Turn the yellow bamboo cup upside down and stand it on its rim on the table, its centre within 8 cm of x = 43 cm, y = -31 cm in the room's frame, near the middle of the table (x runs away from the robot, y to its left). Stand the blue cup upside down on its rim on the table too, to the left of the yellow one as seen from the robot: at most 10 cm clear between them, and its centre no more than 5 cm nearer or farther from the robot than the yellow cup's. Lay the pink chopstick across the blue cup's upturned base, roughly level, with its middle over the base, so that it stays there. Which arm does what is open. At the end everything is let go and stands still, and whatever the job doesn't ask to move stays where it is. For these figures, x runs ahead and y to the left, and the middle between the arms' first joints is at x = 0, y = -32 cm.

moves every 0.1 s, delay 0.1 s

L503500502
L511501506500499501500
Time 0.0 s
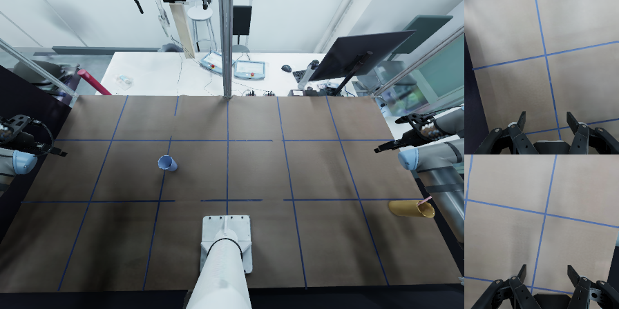C570 R698656317503600498598497518087 L284656309496600496598503482088

L524502514499497502500
L541503522499496504500
L559504530499494505500
L577506535499492506500
L596509537499491507500
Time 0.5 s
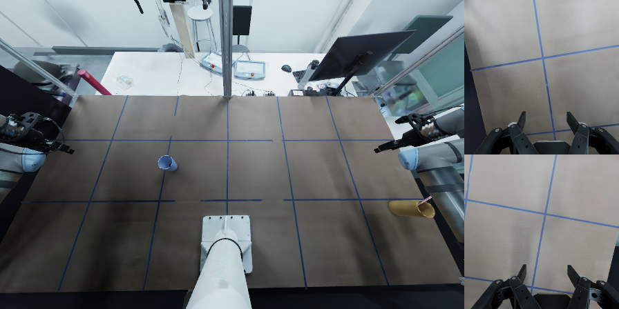C570 R698656317503600498598497518087 L295657315493600495599506486088

L613511536499490507500
L629514532500489507500
L603511522501491505500
L612513516502490505500
L621514508502490504500
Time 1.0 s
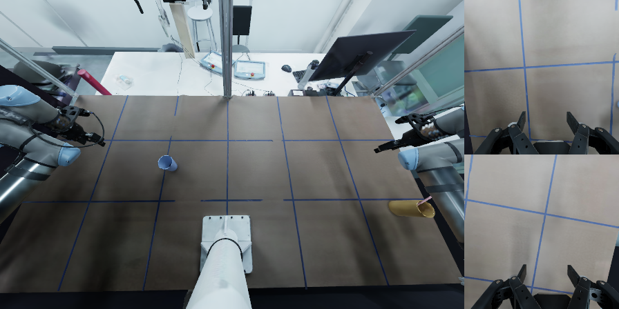C570 R698656317503600498598497518087 L327660325487599494599513497088

L638515501503488504500
L612512498502491503500
L619512490503490502500
L622511481503489501500
L631510473504488500500
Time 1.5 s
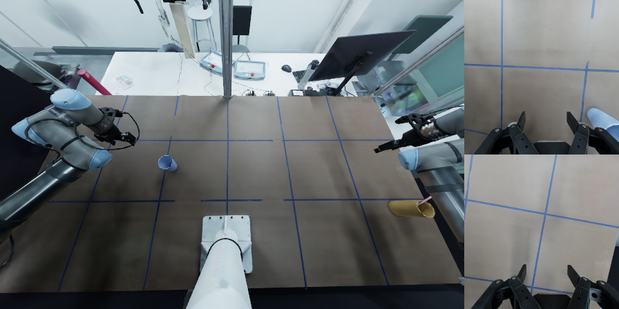C570 R698656317503600498598497518087 L359664325484599494598516507088

L604507476503491500500
L603506470503491499500
L599504466503491499500
L597503463502491498500
L591501462502491498500
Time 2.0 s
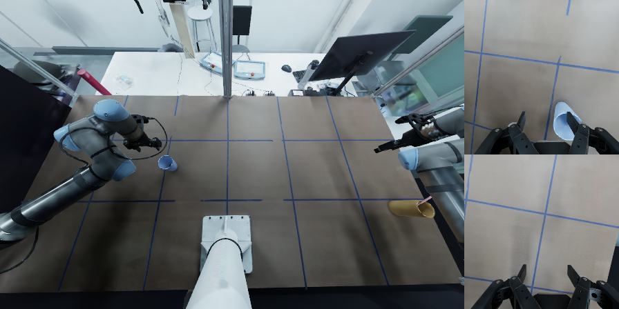C570 R698656317503600498598497518087 L392666318485599496597516517088

L577500466502492498500
L557499473501494498500
L537499482501496499500
L521499489
L511500494
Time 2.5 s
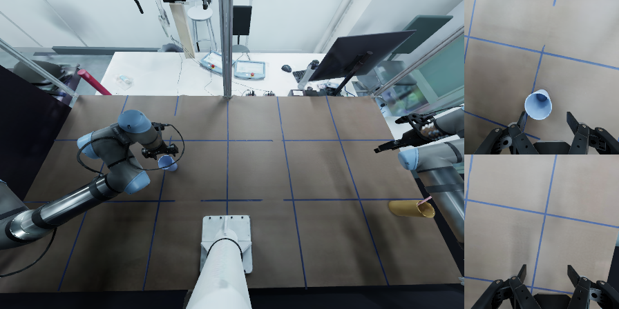C570 R698656317503600498598497518087 L414667309487599496596514525088

L506500497
L503500498
L502499499
hold
hold
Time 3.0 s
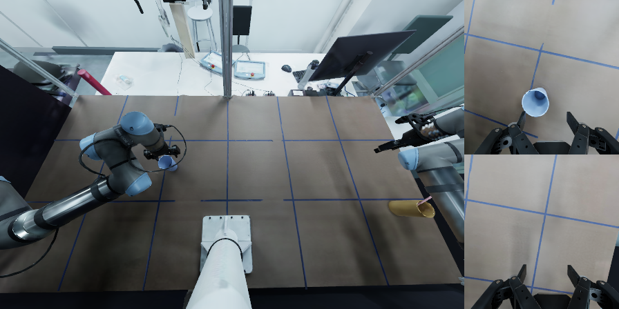C570 R698656317503600498598497518087 L415667308487599497596514526088

hold
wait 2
R496496500 L500504500500500500488
R492491500 L500508501500500500488
R488487500 L500512501500500500488
R487486500 L499514501
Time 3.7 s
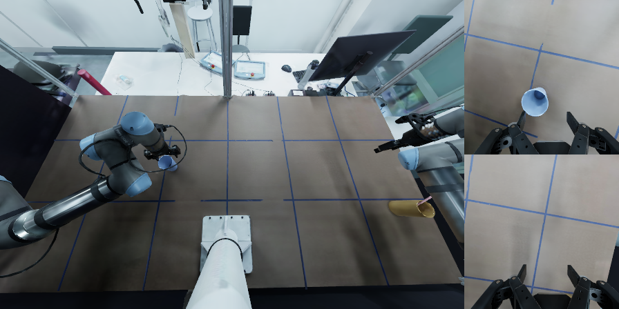C570 R697655317503600498598497518087 L416667308487599497596513526085

R485484501 L498517501500500500477
R484483501 L498519500500500500483
R483482501 L498522500500500500483
R485483501 L498521500500500500483
R485483501 L498522500500500500474
